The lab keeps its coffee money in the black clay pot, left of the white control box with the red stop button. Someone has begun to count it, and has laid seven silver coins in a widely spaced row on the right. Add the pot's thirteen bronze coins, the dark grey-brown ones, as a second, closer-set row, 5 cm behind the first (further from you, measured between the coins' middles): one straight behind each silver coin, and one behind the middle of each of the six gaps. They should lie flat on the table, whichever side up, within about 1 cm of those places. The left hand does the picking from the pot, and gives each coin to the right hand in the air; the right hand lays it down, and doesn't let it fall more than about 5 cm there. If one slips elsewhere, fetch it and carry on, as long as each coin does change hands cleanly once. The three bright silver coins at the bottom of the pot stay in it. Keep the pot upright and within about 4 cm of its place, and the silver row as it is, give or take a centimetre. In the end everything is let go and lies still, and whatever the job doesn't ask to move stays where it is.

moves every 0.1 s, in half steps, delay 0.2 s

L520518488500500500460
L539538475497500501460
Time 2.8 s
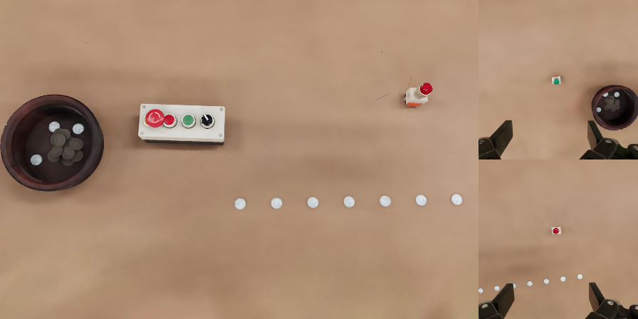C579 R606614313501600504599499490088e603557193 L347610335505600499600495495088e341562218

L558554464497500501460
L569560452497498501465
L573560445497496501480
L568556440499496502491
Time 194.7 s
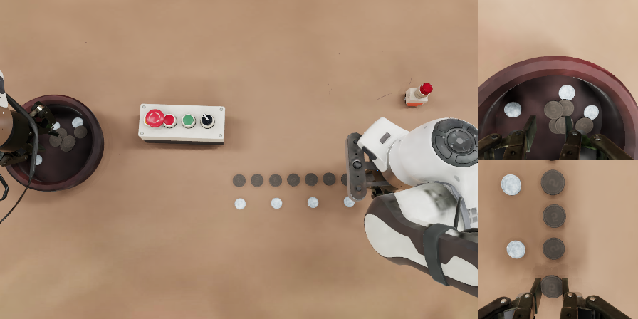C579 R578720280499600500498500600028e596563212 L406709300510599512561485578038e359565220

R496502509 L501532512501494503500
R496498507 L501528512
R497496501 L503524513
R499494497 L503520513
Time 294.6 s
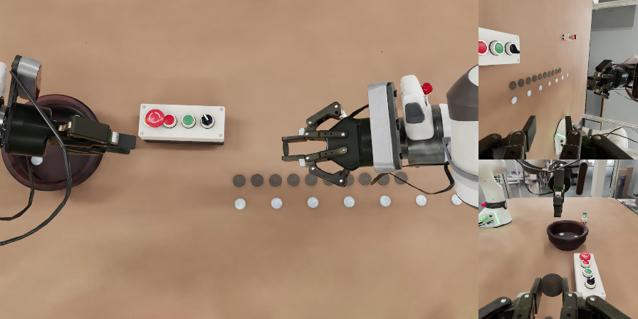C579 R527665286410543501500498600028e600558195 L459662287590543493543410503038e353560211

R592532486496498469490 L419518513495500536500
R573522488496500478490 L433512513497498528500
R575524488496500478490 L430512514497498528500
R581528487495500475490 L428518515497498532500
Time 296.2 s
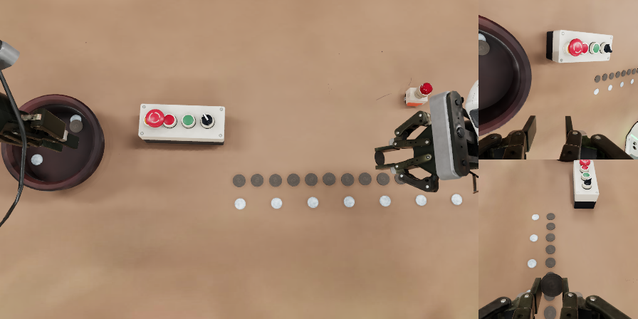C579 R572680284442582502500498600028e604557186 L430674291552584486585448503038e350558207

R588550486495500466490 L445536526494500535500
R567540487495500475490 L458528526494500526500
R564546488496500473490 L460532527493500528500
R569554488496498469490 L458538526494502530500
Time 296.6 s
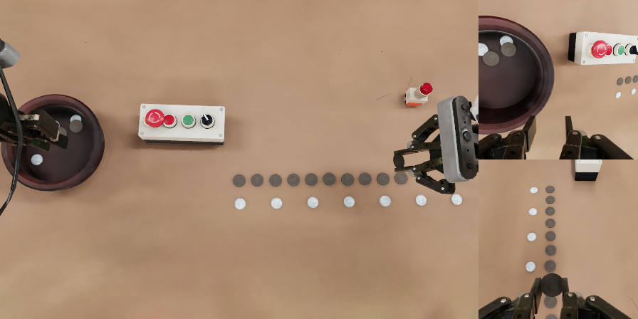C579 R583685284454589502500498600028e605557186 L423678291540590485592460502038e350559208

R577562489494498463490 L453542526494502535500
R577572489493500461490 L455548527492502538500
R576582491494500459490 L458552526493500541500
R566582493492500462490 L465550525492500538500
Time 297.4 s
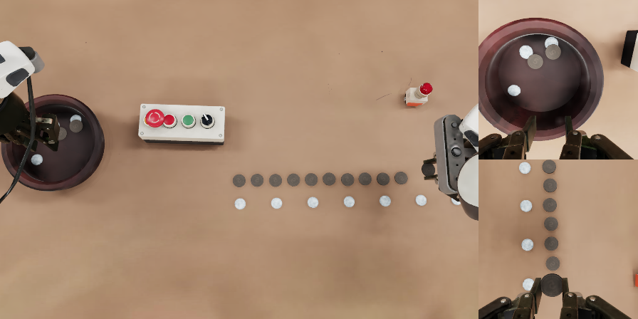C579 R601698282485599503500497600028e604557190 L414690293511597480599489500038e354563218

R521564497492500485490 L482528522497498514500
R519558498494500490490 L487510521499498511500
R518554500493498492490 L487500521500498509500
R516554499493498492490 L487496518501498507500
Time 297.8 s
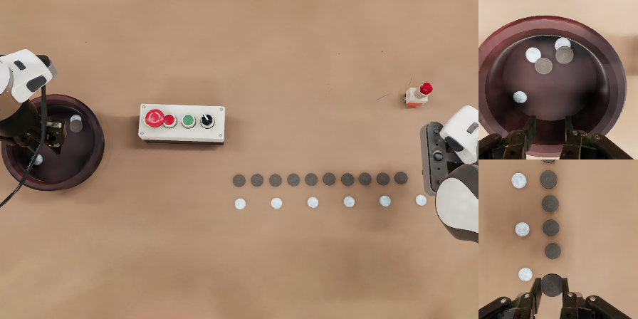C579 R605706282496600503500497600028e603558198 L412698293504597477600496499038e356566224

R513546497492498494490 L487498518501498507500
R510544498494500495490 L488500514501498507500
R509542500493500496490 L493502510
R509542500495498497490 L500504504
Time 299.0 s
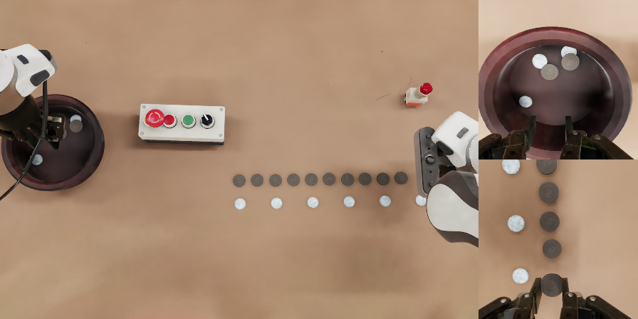C579 R607713282498600503500497600028e604560205 L410698296500597478600500500038e357567226

R505526498493498496490
R504524500495498497490
R503518504
R501510507
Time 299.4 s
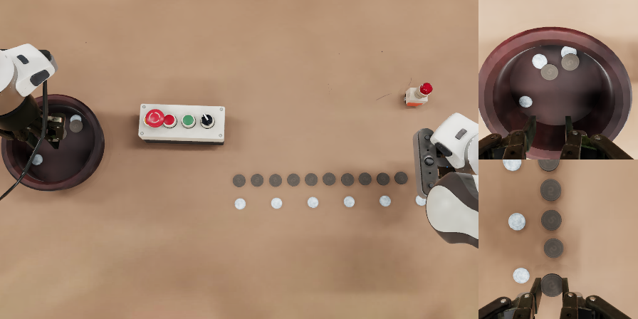C579 R608715281500600501499499600028e604560206 L410698296500597478600500500038e357567226

R501504507
R500498504
R499494502
R499494497
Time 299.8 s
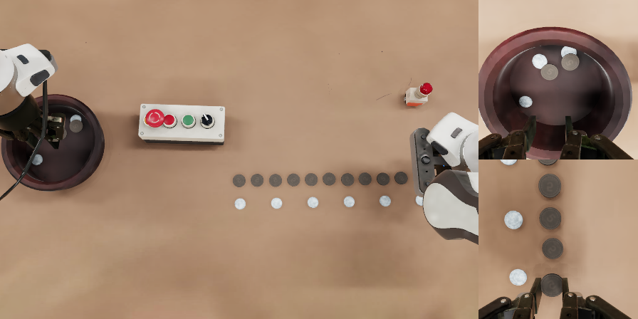C579 R608717282500600500499500600028e604561209 L410698296500597478600500500038e357567226

R500494496
R500494496
R500494496
R500494496
R500494496
R500494496
R500494496
R500500496 L494518517510502498500
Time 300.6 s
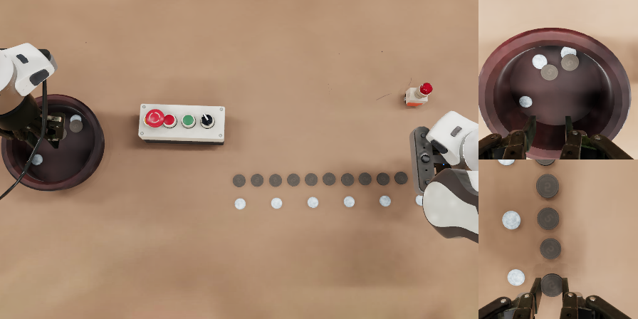C579 R608717282500600500499500600028e604561210 L411698296500598478600500500038e357567225

R501506494 L491536536519504498500
R501510494 L489558544530506497500
R501514494 L489572539532506498500
R500514496 L495564524525504499500
R500516496 L498562513516504499500
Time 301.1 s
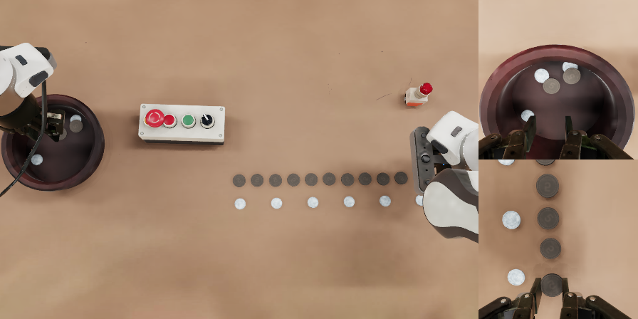C579 R608717282500600500499500600028e604561210 L409702302500600490600500497038e357567226

R499516497 L503556508512502499500
R501518498 L504552511510502498500
R501518498 L504548511510500498500
R501518498 L504542509507500499500
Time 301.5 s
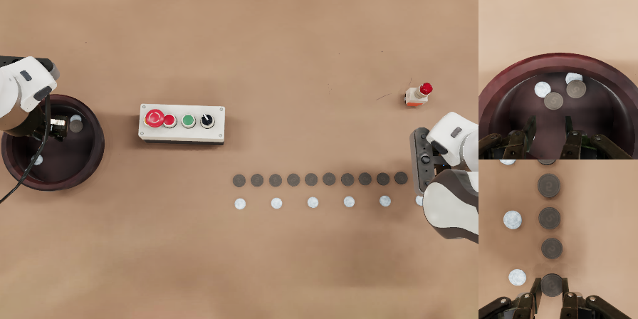C579 R608717282500600500499500600028e604561210 L408709302500600497600500495038e358568227

R501520498 L503536508
R500522500 L504532506
R500522500 L503528508
R500520500 L503526508
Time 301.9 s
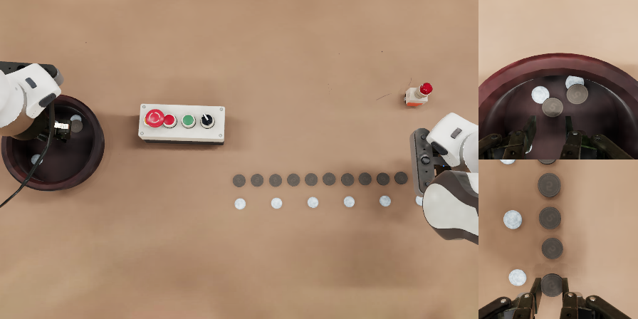C579 R608718281500600500499500600028e604561210 L408712303500600499600500495038e359569228

R499516502 L503524508
R501514503 L504522506
R500512504 L504522506
R500510504 L504522506
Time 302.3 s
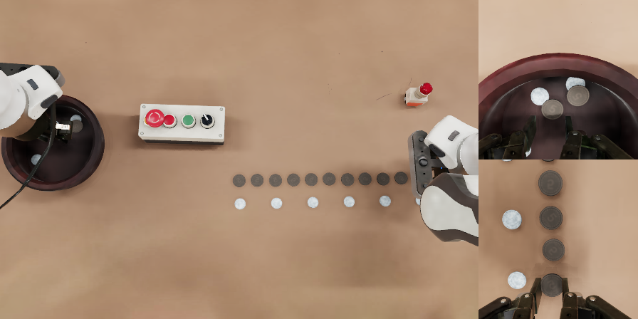C579 R608720281500600500499500600028e604562212 L408714303500600500600500495038e359570229

R500510504 L504522506
R500508504 L503522508
R500508504 L503520508
R500506504 L503520508
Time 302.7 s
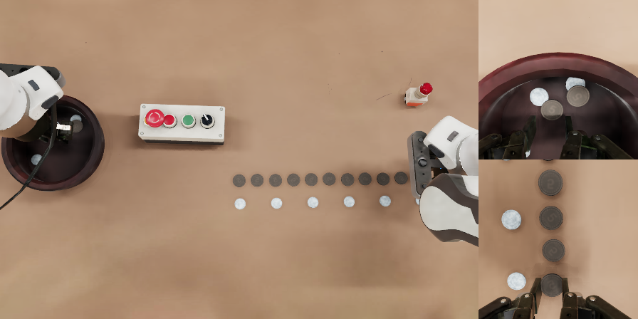C579 R608720281500600500499500600028e604562212 L408715303500600500600500495038e360570230

R500506504 L504520506
R500502504 L504520506
R502500505 L504518506
R502500505 L502514505
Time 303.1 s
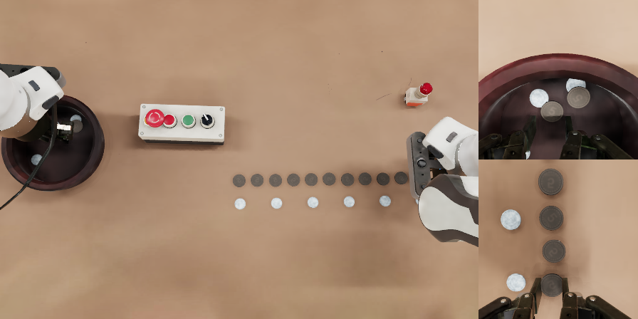C579 R608721281500600500499500600028e604563213 L408715303500600500600500495038e360570230

R500498504 L502510505
L502508505
L503506504
L503504504
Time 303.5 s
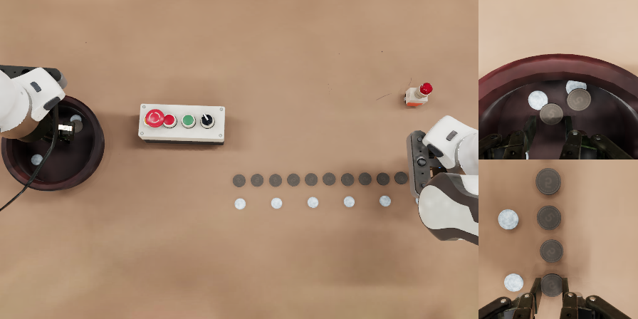C579 R608721282500600500499500600028e604563213 L408717303500600500600500495038e360571231

hold
hold
hold
hold
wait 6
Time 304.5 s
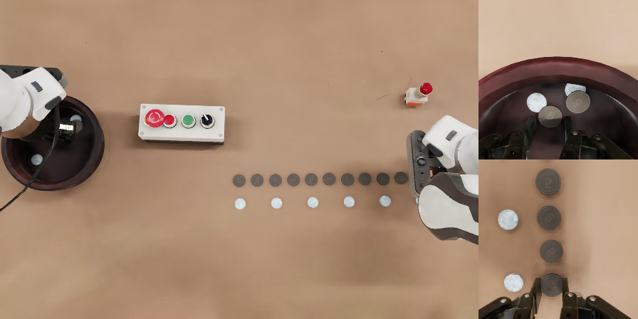C579 R608721281500600500499500600028e604563213 L409717304500600501600500495038e361571231

R500500500500500500514 L498502499500500500462
R500500500500500500510 L498502499500500500462
R500500500500500500510 L498502499500500500462
L495504497497500501473
L495504497497500501473
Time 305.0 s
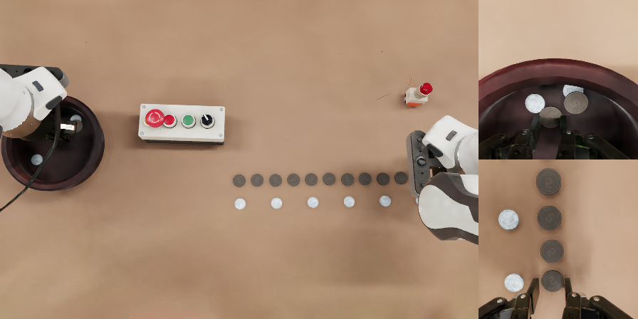C579 R608721281500600500499500600036e604563213 L409717304500600501600500495027e361571231

L495504497497500501473
L495504497
L495504497
L495504497
L495504497
L495504497
L495504497
L495504497
L495504497
L495504497
L495504497
L495504497
R500494500500500500512 L495498497
R500488500500500500512 L495494497
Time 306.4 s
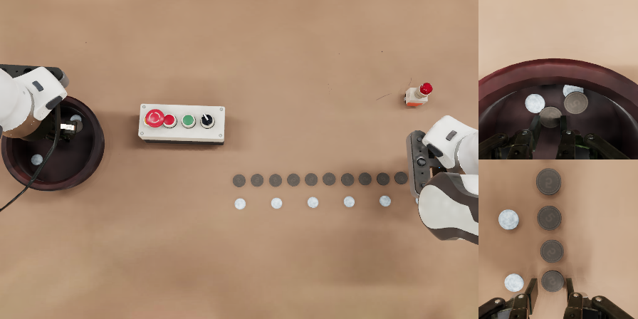C579 R608721281500600500499500600038e604563213 L409717304500600501600500495027e361571231

R500466500500500500511 L496470496
R500444500 L496446496497498501490
R501412498 L497422492498496499490
R502388496 L502400492501492498490
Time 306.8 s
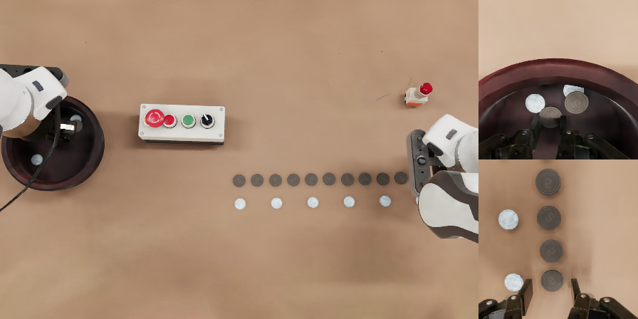C579 R608720282500600499499501600050e604562211 L409717304500600500600500495027e360571230

R494378495503500517500 L504386484501490498490
R484380492504500533500 L505380476499490497490
R468388493504500547500 L519376471499492479490
R455398495503500553500 L534376468496494462490
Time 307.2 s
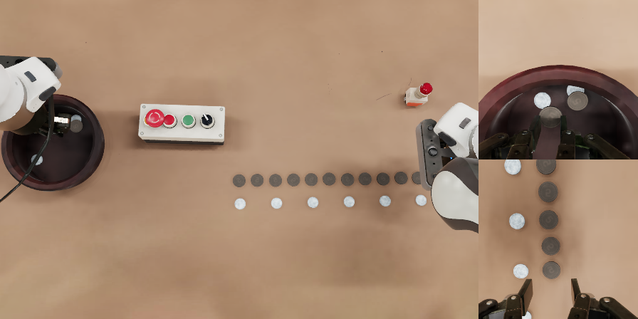C579 R607707283494600497499502600050e604559202 L408707305498600501600502498027e358568226

R433406500502498555500 L543380463498500450490
R414410506502498555500 L540386460498502445490
R403420510503498551500 L540398460501502449490
R398428511504500547500 L545410460504502453490
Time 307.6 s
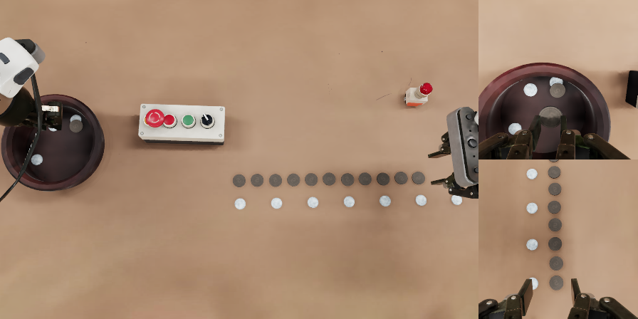C579 R599693282468595496498503600050e605557192 L415692304518598499598482502027e354563218

R403436510504500542500 L546422463505504458490
R404442508503500539500 L552430463506504461490
R404442508503500539500 L554434464505502462490
R403444510503500539500 L556436465505502462490
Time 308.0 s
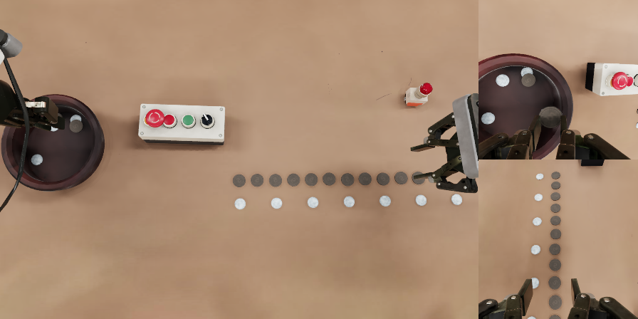C579 R587686283451587495497503600050e605557191 L421684302537593499593463502027e352560212

R427456508504500529500 L539446471507502472490
R428460511504502529500 L540448469508502470490
R420462511503502530500 L547446468507500468490
R409458512503502535500 L556442465507502463490
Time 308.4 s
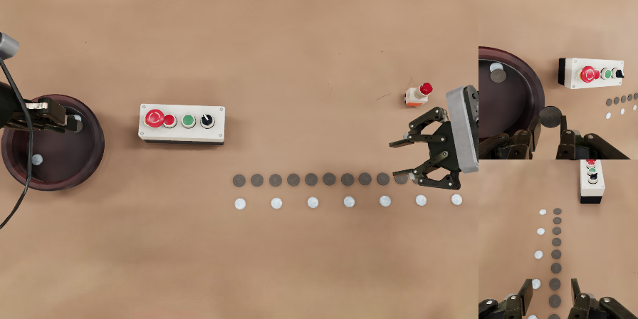C579 R575680284437578495496503600050e605557191 L429679300551586499586449502027e351559210

R428468511503500526500 L543448468505502471490
R426472514503500526500 L548448466505502471490
R419474515502502528500 L556446463505502467490
R406472518501502534500 L567440460505502462490
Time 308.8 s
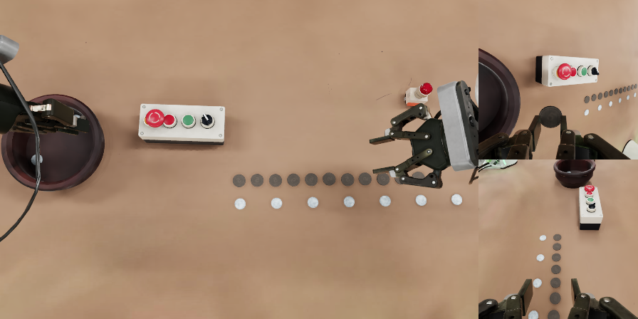C579 R564674284427568495495502600050e605557191 L436675298563578500578437502027e351559209

R425482516501500525500 L554448464506502470490
R423484515501500525500 L556450465506502470490
R417482519500500527500 L559450467505502467490
R404478517500502531500 L569450465505502462490
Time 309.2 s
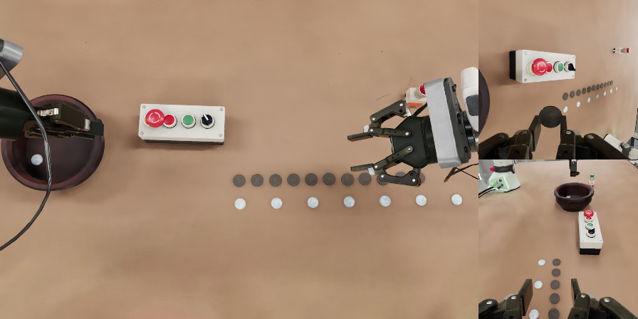C579 R552670285419558495495502600050e604557194 L445671295573568500568427503027e352559209

R425486516499502524500 L555460471506502470490
R422488517499500524500 L558464473506500470490
R416486516500502527500 L564464474505500467490
R404480517500502531500 L575462475505500462490
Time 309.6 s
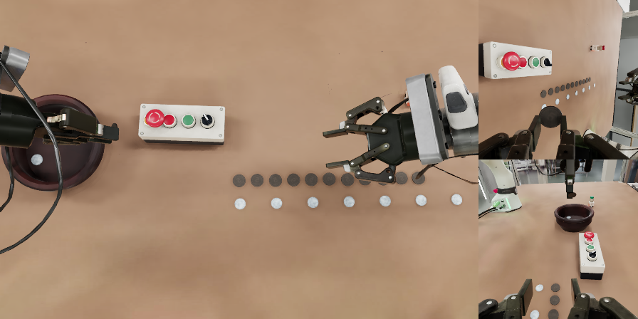C579 R541666286412547494494502600050e602558198 L453667292582557500557418502027e353559209

R423490515501502525500 L562468480506500470490
R421492514501500525500 L564468485506500470490
R418490517499502529500 L570462490505498467490
R406486518499502533500 L579458490506498461490
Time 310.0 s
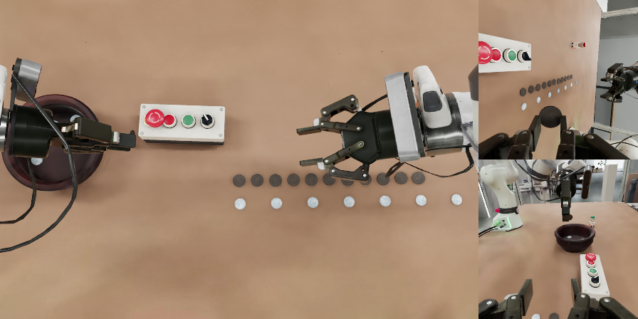C579 R529663286406535493493502600050e600559202 L461665288589545499545411502027e354560211

R425494516501502525500 L565464495507498468490
R421498514500502527500 L567468496507498468490
R416494516501502530500 L571464497507498463490
R410492515499502533500 L578462497506496461490
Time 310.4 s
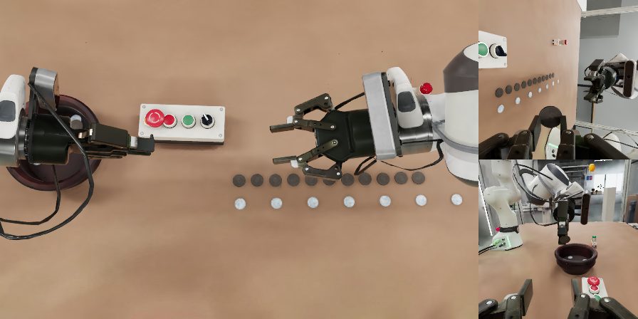C579 R516660287402519492492501600050e597562209 L471663286595531499531405503027e357562216

R404498512498502530500 L580464497507496459490
R407502511499502524500 L575468502506496461490
R416504511499504520500 L567468505507496463490
R429504512501504516500 L558468509507494468490
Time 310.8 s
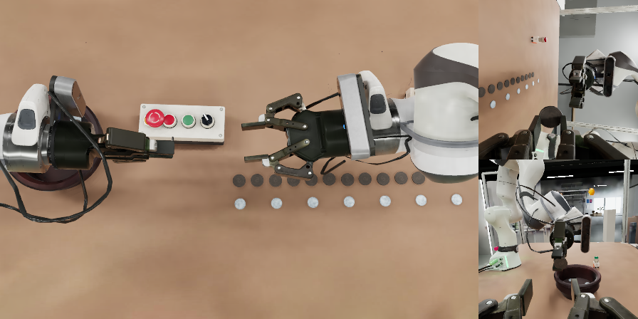C579 R503658287400503491491501600050e594565216 L480661285599513498514401503027e360566222

R444504510502504510500 L540468509507494477490
R453504510502504505500 L527468509507494486490
R462504510 L516466508507494490490
R466504510 L513462506506494492490
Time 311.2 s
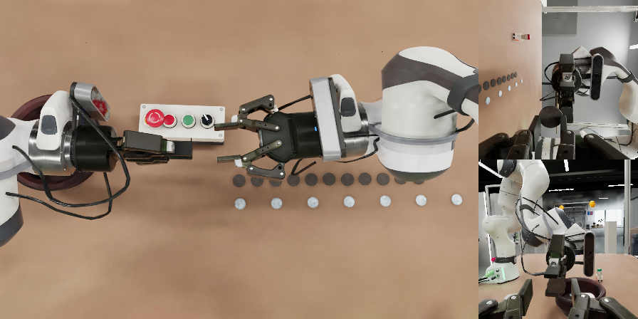C579 R495658287400497491491500600050e591567221 L486662285600504498504400503027e362570228

R475508510 L509462504506494492490
R476510508501506498500 L510464503506494492490
R475514510499506497500 L506470501505494494490
R472514511499506497500 L501478498504496496490
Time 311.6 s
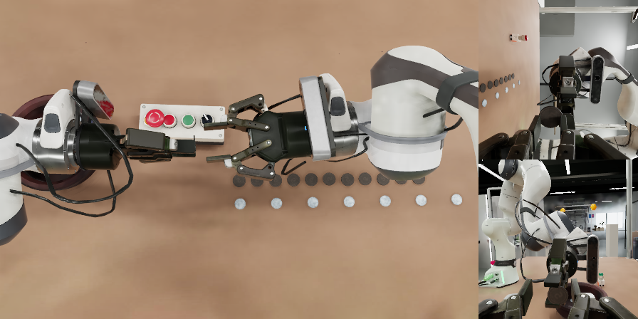C579 R491656286401495490490500599050e590568221 L487660286600501499501400502027e363570229

R470516510499506497500 L496484498
R475516510499508497500 L492490498
R479516510500508496500 L490496497
R486516511500506496500 L490502497
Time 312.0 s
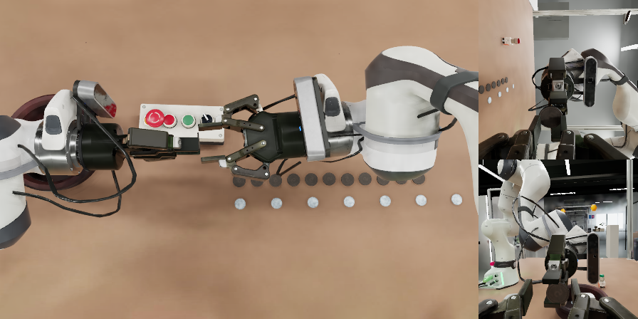C579 R489656286401495490490500599050e589568222 L489657286600499501499400500027e363570228

R489514513500506496500 L491504496
R489514513500506496500 L492504498
R490516511500506496500 L496502498
R492512507
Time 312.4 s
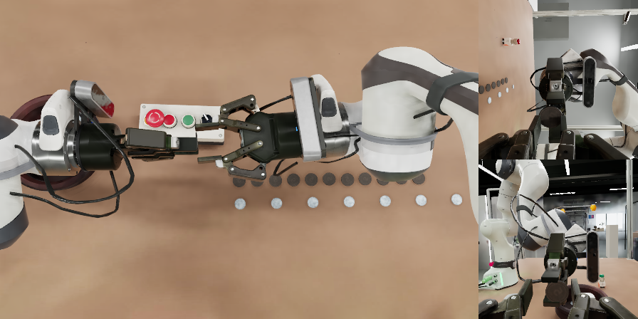C579 R488656286401495490490500600050e589568222 L488657286600500501500400500027e362569228

R494508504
R496504503
R500502504
hold
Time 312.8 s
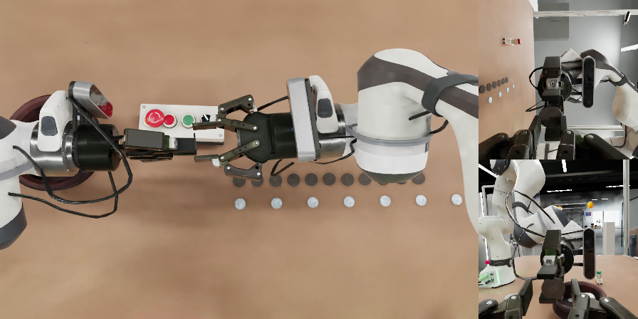C579 R487658287400497492492501600050e588568222 L487658286600499501499400500027e362569228

hold
hold
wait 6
R499498497499500502460
R500498496499500502460
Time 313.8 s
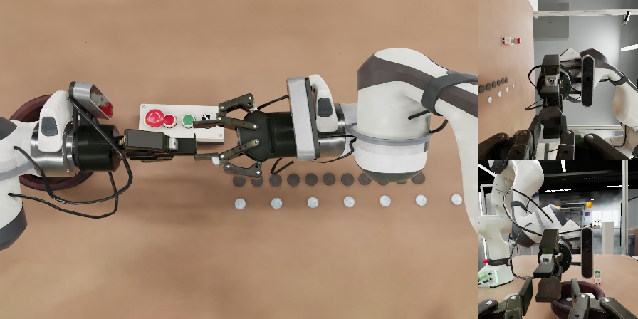C579 R487658288400497493493500600050e588569222 L487657285600499501499400500027e362569228

R500498496499500502460
R499500497499500502468
R499500497500500500472
R499500497500500500472
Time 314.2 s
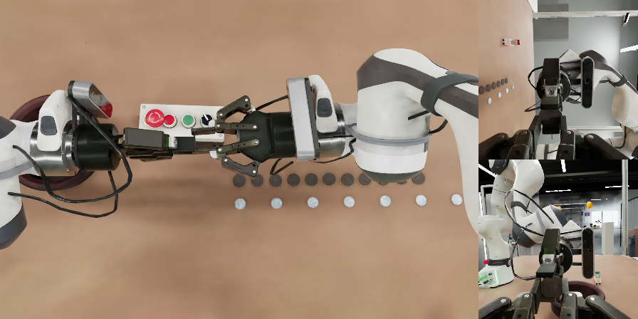C579 R487658288400497493493500600028e588569222 L487657286600499501499400500027e362569228

R499500497500500500472
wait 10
L501500498501500503514
R501500498 L501500498501500503511
R530502499501500494490 L474502498500502509511
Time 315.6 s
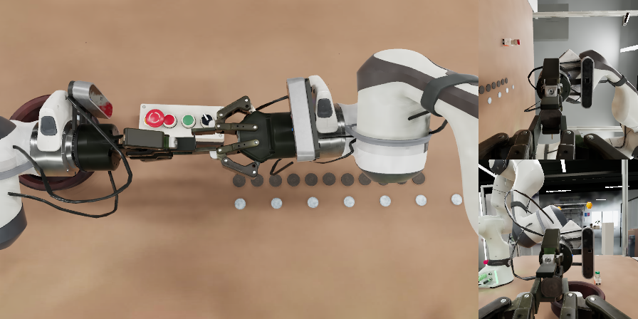C579 R487658288400497493493500600028e588569222 L487657286600499501499400500027e362569227

R560504501500500487490 L445504502498502517507
R580506505502500483490 L425506507498502521500
R603506500503500472490 L405506511495500529500
R612502496502500465490 L395506512492500534500
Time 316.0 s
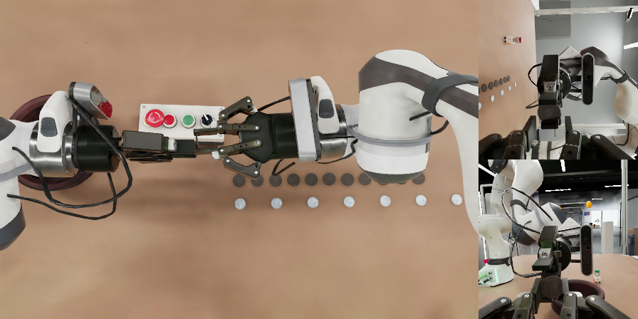C579 R489659288400498493493500600028e588568221 L486658285600502499502400499038e361568226

R609498492499500462490 L401506511491500536500
R613494489499502462490 L403506510491500536500
R616498487500502460490 L406510509491500536500
R619504486500502460490 L403514510490498538500
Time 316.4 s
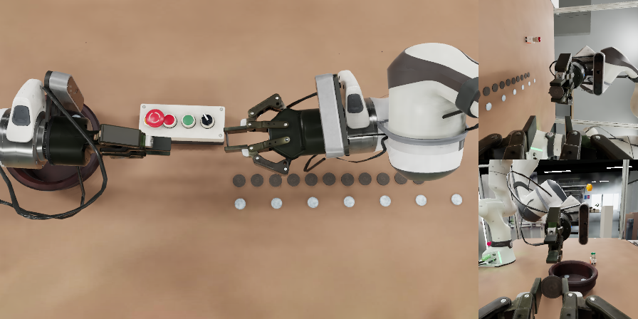C579 R503662289401514493493500600028e593565216 L475659286598520497520402499038e357564219

R623508486499502462490 L402518511490498538500
R623510488499502462490 L404518512490498538500
R623512488499502462490 L404518512490498538500
R593506489499502470490 L426514510491496527500
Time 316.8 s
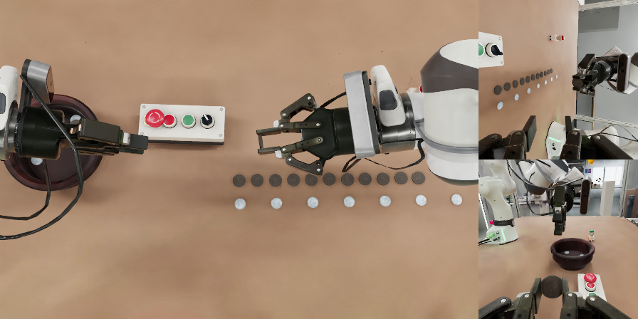C579 R516664288404529494493500600028e596561208 L466660287593535495535406500038e354561213

R592506490498504472490 L426516510493496528500
R598512489499504470490 L423522511492498530500
R613518489499504466490 L414526511492498534500
R592508490500504473490 L428518513492496525500
